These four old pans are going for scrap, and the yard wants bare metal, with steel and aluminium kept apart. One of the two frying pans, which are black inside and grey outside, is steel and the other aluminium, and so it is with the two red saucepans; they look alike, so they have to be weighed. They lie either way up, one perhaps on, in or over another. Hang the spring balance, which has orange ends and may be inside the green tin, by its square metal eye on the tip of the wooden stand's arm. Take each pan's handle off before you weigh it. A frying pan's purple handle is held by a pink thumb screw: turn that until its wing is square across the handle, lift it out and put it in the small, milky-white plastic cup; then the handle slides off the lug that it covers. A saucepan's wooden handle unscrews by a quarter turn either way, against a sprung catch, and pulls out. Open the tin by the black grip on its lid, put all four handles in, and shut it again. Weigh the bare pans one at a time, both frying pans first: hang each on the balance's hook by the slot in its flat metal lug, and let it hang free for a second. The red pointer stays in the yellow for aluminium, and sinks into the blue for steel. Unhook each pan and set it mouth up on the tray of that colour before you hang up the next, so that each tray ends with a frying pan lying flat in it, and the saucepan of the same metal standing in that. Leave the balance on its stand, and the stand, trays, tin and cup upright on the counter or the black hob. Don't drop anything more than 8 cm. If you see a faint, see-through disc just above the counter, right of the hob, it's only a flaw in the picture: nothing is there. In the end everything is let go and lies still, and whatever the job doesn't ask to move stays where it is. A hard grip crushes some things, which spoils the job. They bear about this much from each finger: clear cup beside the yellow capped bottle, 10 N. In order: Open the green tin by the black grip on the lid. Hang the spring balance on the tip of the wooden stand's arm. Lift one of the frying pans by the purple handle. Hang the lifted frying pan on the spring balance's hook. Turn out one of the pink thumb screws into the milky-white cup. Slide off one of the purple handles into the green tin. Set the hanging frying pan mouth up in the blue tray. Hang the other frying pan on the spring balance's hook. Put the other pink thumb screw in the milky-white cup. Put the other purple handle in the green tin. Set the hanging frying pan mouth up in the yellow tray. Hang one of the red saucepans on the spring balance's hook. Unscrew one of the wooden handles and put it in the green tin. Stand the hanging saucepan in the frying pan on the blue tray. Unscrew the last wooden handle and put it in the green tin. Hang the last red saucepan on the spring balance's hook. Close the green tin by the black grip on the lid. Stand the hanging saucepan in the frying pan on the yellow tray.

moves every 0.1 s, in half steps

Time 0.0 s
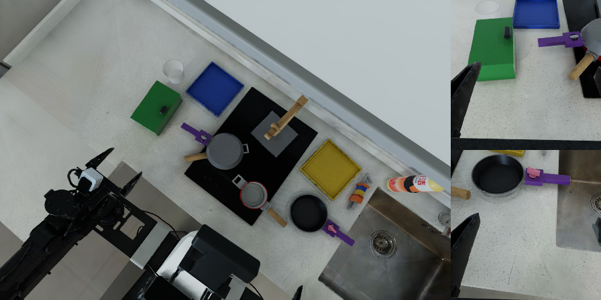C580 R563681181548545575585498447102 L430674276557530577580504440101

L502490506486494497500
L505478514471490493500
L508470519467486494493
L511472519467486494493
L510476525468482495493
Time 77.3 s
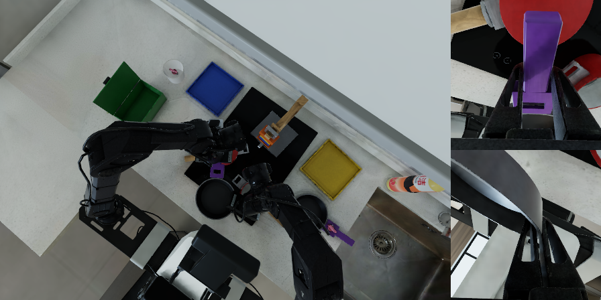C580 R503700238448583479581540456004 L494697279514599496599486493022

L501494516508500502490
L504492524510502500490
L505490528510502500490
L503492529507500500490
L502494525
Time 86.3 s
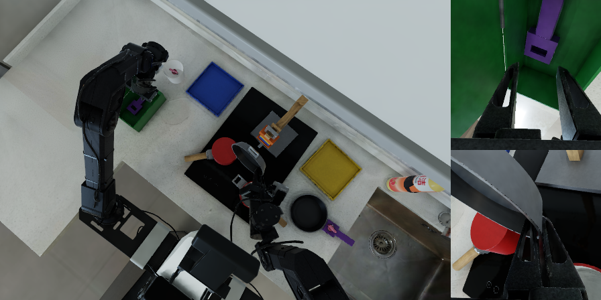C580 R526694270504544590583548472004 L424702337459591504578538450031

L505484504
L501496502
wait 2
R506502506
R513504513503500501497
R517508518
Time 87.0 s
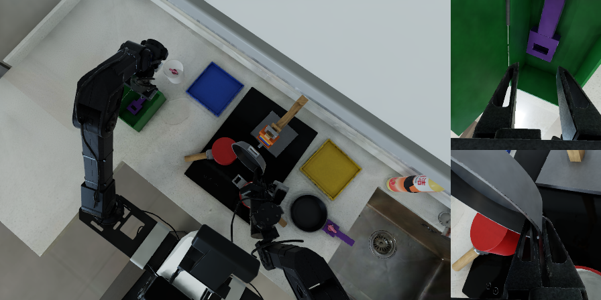C580 R526694271504543590583549473004 L424701337459591505578538451031

R522514519
R520514518
R520516518
R520514518
R521514517
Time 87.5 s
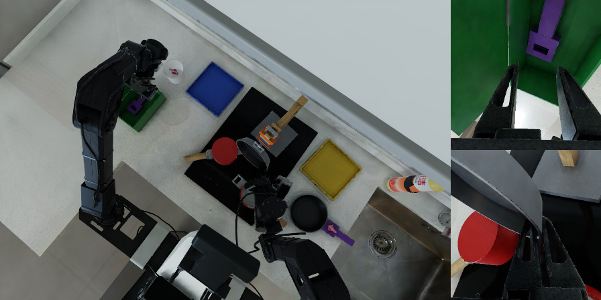C580 R530698274504543590583549473004 L424701337459591505578538451031

R518516517
R517518515
R511518509
R508516504
R504514502
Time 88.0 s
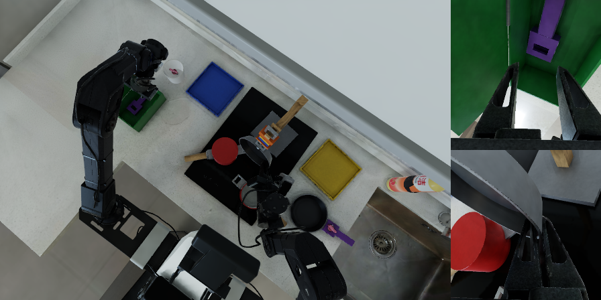C580 R532702276504543590583549473004 L424701337459591505578538451031

R504516502
R506518501
R506520501
R506514501
R504510499
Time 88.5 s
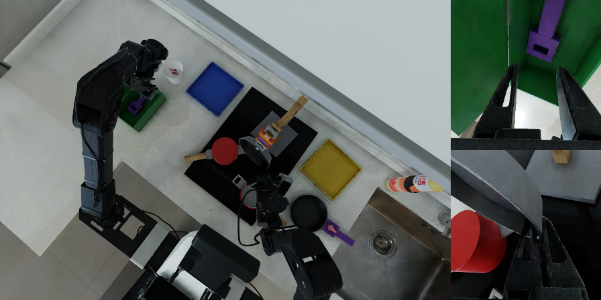C580 R532705277504542591583549473004 L424701337459591505578538451031

R504506499
R504506499
R504506499
R504506499
R504504499
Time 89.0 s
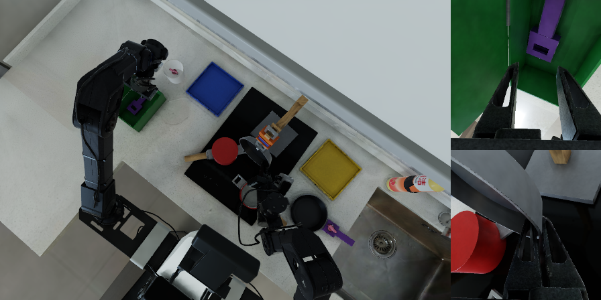C580 R532705277505542591583549473004 L424701337459591505578538451031

hold
hold
hold
hold
R500500500500500500537
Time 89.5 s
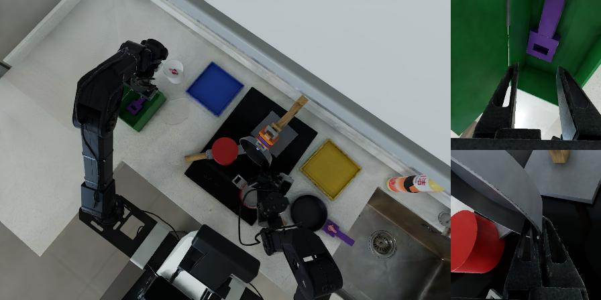C580 R532705277505542590583549473009 L424701337459591505578538451031

R500500500500500500537
R500502500498500501526
R499502498498498501507
hold
hold
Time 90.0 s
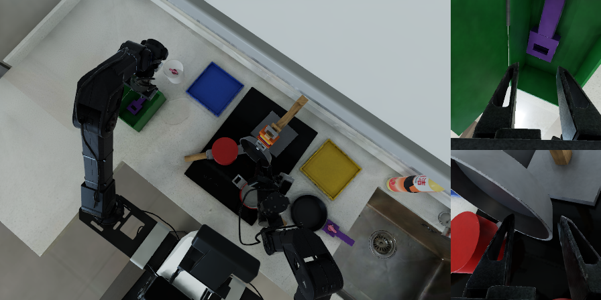C580 R532705277504542591583550474039 L424701337459591505578538451031

R501504497
R500496483
R499490474
R497488471
R497492481
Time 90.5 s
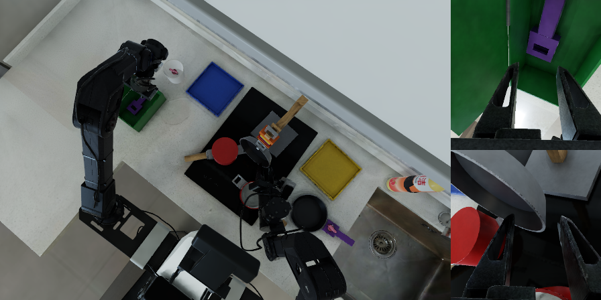C580 R533703273504542591583549473039 L424701337459591505578538451031

R493494483
R494492485
R493492483
R496492483
R496494483
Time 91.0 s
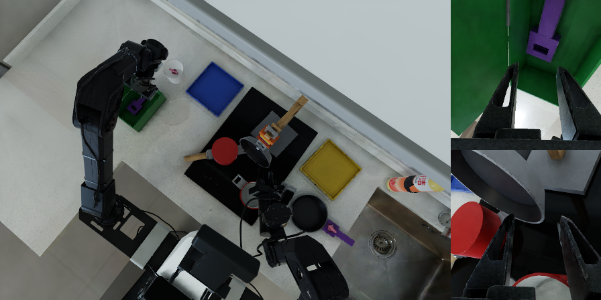C580 R533702270504542591583549474039 L424701337459591505578538451031

R496492483
R494494487
R494498492
R495500496
R496500498
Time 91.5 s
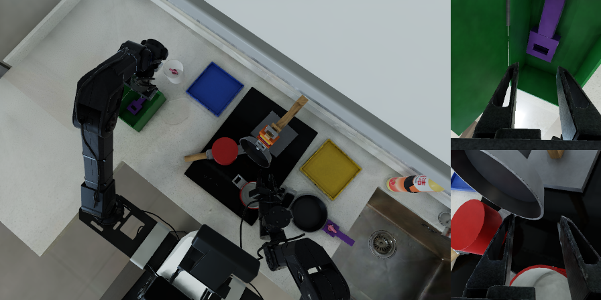C580 R533701268504542591583549474039 L424701337459591505578538451031

R496500498
R496500498
R496500498
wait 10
R509498489498508508500 L525496483503496491500
R516498477497514517500 L551494465508492483500
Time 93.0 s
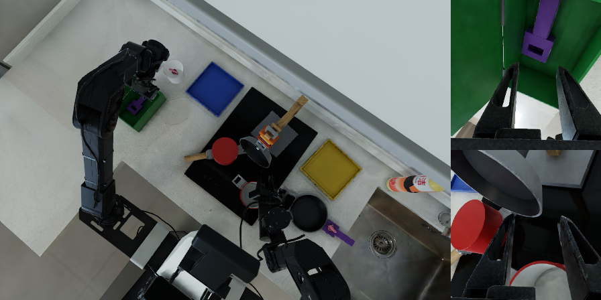C580 R533701266505543590579553470039 L427701336462592505581536454031

R520496472495514518500 L563492455508494480500
R515498483497508509500 L539492471505498487500
R515498483497508509500 L537494470504498488500
R520502477495514518500 L550494464508492483500
R526500470493516519500 L562494453505494479500
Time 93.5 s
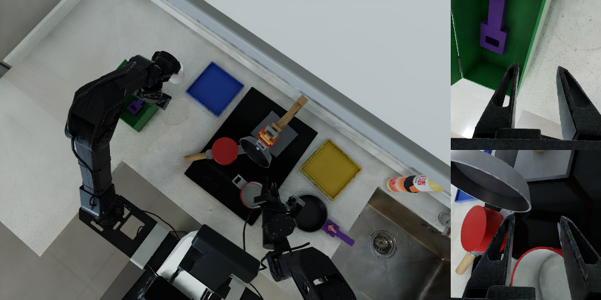C580 R536700262507546589569562462039 L439700328473596509587528460031

R518502480497510509500 L539492471504498488500
R518502480497510509500 L539494471505498487500
R520502477494514516500 L550494464508492483500
R524500472493514519500 L561494451505494479500
R518498483497508509500 L539494471505498487500
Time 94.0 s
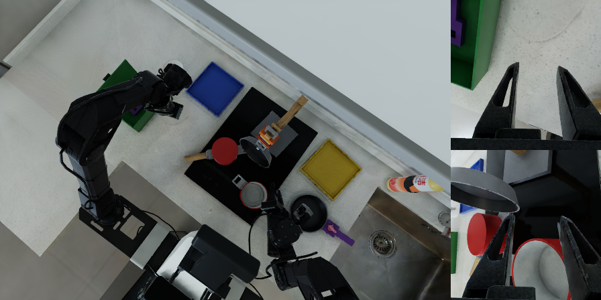C580 R540699256510550586554570453039 L452697319488598514593516467031

R518502480497510509500 L539494471505498487500
R520504477495514518500 L550494464508492483500
R523504473493514519500 L561492454507494481500
R515502483497508509500 L537494470504498488500
R515502483497510509500 L536494471505498487500
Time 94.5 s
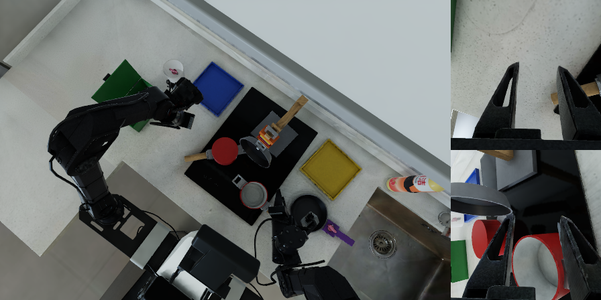C580 R544699251511554583539574446039 L463696311500598519596505473031

R518502476495514518500 L547494463508492483500
R523500473493516519500 L561492454508494480500
R517502482497508509500 L537496470504500488500
R515502483497508509496 L537496470504498488505
R516504477495514518500 L549492465508492483505
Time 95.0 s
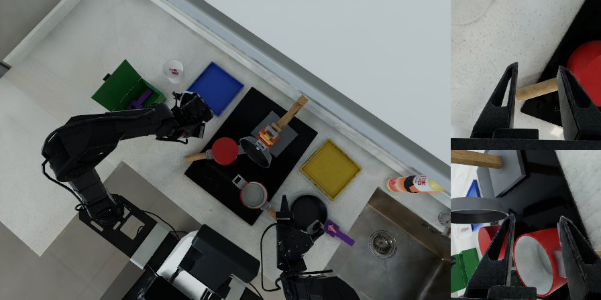C580 R547700246513558580522577440037 L475695303512596525598493481034

R521502474495516521500 L562490453508496480500
R515502483497508509500 L537496470504498488500
R515504483497508509500 L537496470504498488500
R514506478495514518500 L549494465508492483500
R519504475493516519500 L562492453508494480500
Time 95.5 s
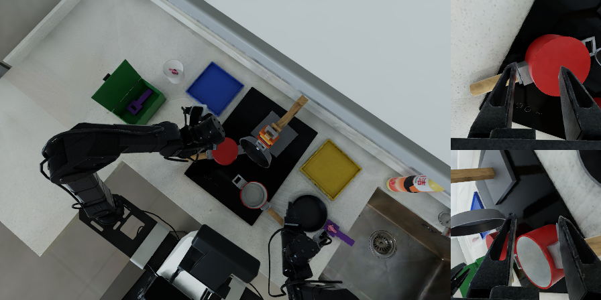C580 R551700241512563577504577436036 L488692295524591533597479486035

R513502484497508509500 L536496468505498489500
R513502484497510509500 L537498470505500489500
R514506478495514518500 L550496466508494483500
R518506476496516519500 L562494453508494480500
R513504484497510509500 L536500468505498489500
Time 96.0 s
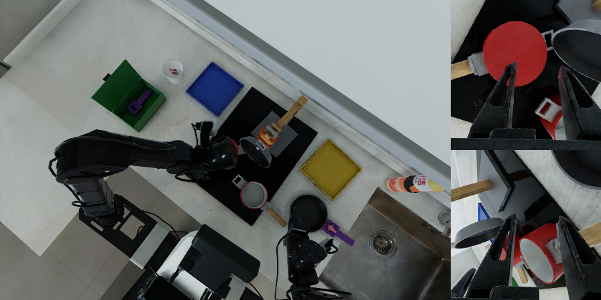C580 R554701236512566574487575435036 L500690287535585539594467489036

R510506483495510511500 L537498470504498488500
R513506479495514518500 L549492469506492484500
R516508477495516518500 L565490456507494478500
R512506485497510509500 L543496471505496487500
R509508484495510511494 L543494474505496487500
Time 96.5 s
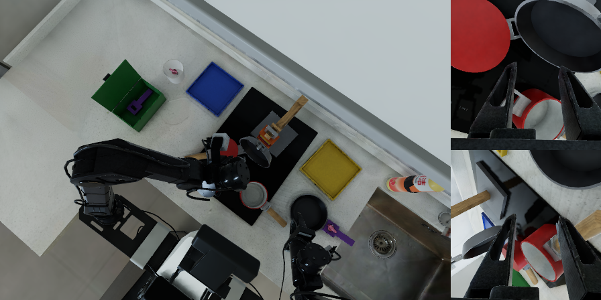C580 R556702232511570571471570435035 L510689279542578546590456492036

R511510481495514518494 L553488471507492481500
R514510478495516518500 L568484461508492476500
R513514477495518518500 L569484473509492477505
R510516479495518518500 L563482486508492480505
R509514482494514516500 L553480496507492481500
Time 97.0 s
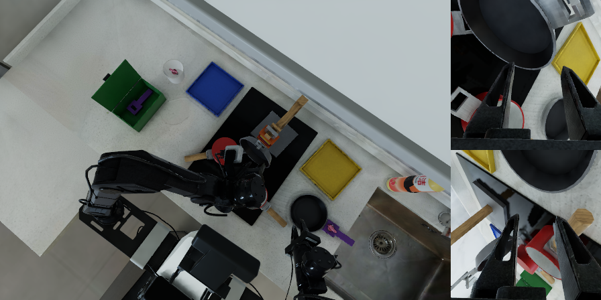C580 R558704228509574567451562439031 L525685274551566555581441495040

R507510488495510511500 L537484497505496487500
R505516487495516513500 L518492498503498493500
R504522488496520519500 L506498498
R503524486494516516500
R501522487493512512495
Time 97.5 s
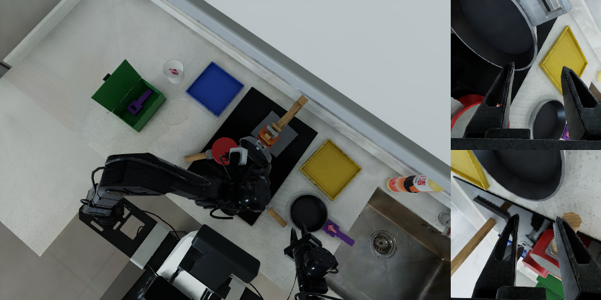C580 R558708225508577564435553445030 L528684274553563557578438495040

R499520491497510509495
R500520493496510508500
R499522491494510509500
R498518494497510509500
R498516494496508508500
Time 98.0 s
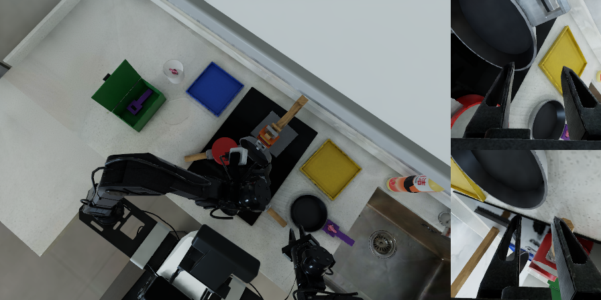C580 R558712224507578562427546450027 L528683274553563557578438495040

R501512494495504503500
R502506499
R502504499
hold
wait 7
L506510513498498501495
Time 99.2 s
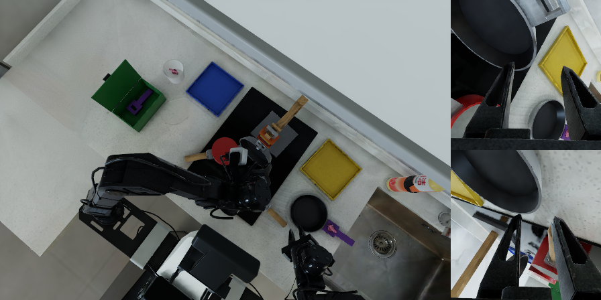C580 R558713223507580560426544450027 L529683274553563557578438496039

L513518523497496499495
L514520527
L512520521500498500483
L511514517500500500483
L509514513498500501491
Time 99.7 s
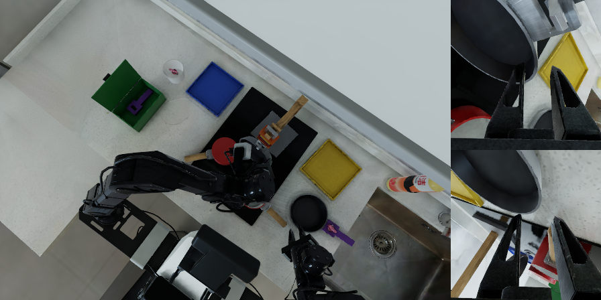C580 R558713223507580560426544450027 L532687278553563557578437498020

L506512513
L508510512
L507512510
L507508510
L506508508
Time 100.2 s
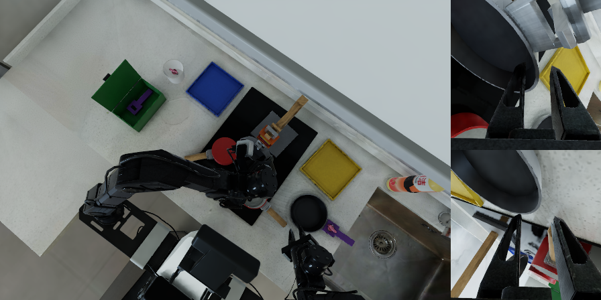C580 R558713223507580560426544450027 L533689280552563557578437498019

L502504506500500500481
L499502503500500500481
L498502501500500500494
hold
hold
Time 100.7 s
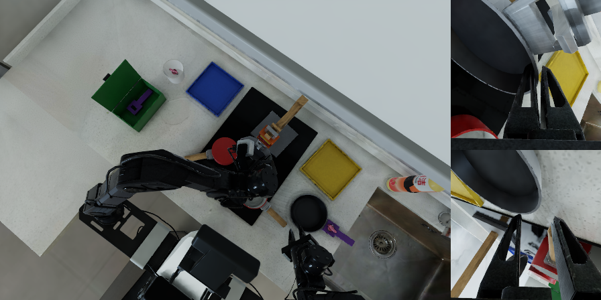C580 R558713223507580560426544450027 L534690281552563557578437498003

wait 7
L502488499
L502478496502502499498
L503470493
L503464493
L504462492
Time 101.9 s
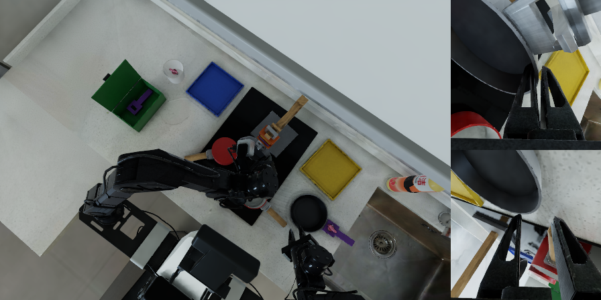C580 R558713223507580560426544450027 L533687280552564557579439497003

L504460492
L504470495
L504480499
L504486502
L504488502
L504488502
L504488502
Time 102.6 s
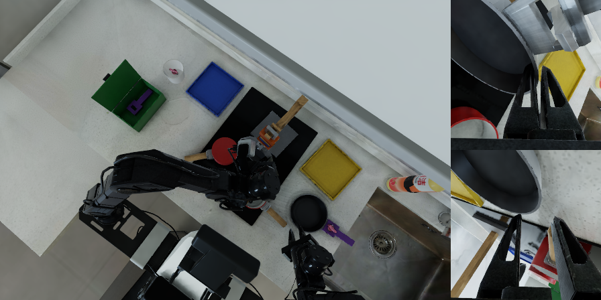C580 R558713223507580560426544450027 L533684279552564556579439497003

L503490501
L503492501
L502494499
L502496499
hold
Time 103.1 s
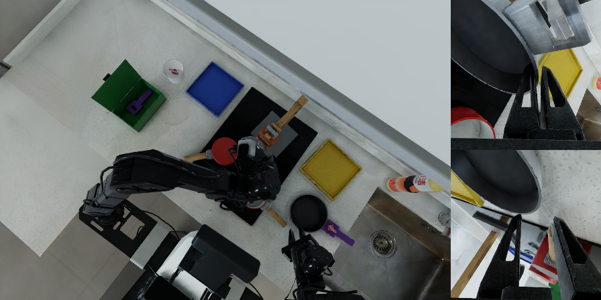C580 R558713223507580560426544450027 L534683279553563557578438497003

hold
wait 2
L499494496501502502498
L497488492
L492482488
L488482486
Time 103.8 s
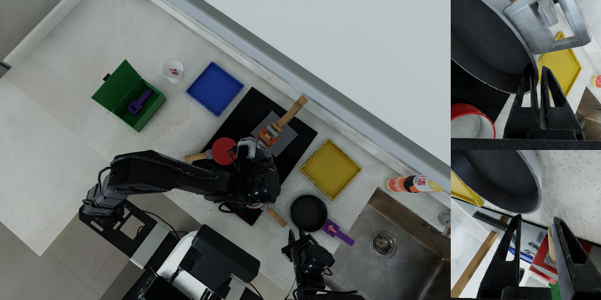C580 R558713223507580560426544450027 L533680277553563557578438496003

L484480484
L480482482
L480478482
L480476482
L487486487
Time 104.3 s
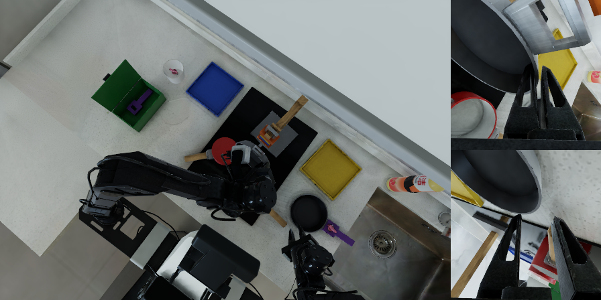C580 R558713223507580560426544450027 L529674273553563557578438496003

L494498494
L497504499
L497506499
L497506499
L497506499
L498504501
hold
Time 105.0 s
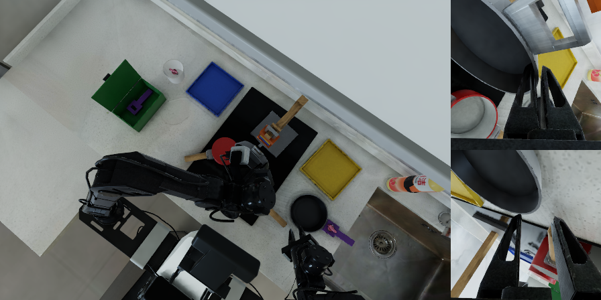C580 R558713223507580560426544450027 L529674273553563557578438496003

hold
L478506500500508507498
L457512500502514513498
L447516521503520522498
L452520540504524527498
L455520552504522527498
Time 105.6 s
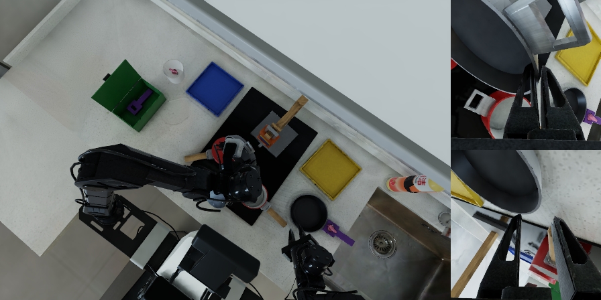C580 R558713223507580560426544450027 L520678276551570550585450482003

L456520549504522527498
L458522548505524528498
L459522547505524528498
L462522547502522528498
L464520546502522528498
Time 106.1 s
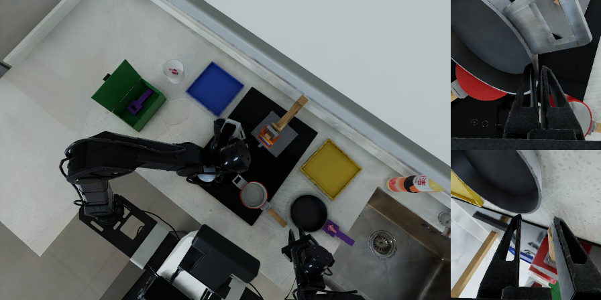C580 R558713223507580560426544450027 L509685288541582540588476459003

L468518548504522527498
L470518549505522525498
L472520548504522527498
L475522546504522527498
L476522547504524527498
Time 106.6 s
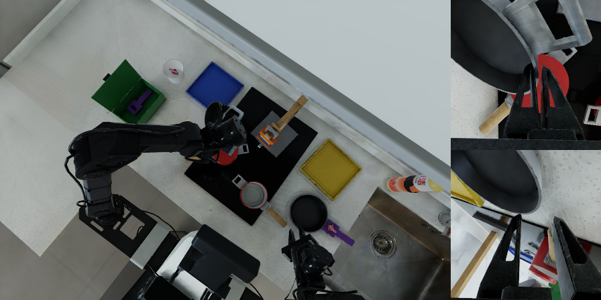C580 R558713223507580560426544450027 L503689298530588536581497441003

L477522545504524527498
L478522546504522527498
L480522545502522528498
L481524544504522527498
L483524546504522527498
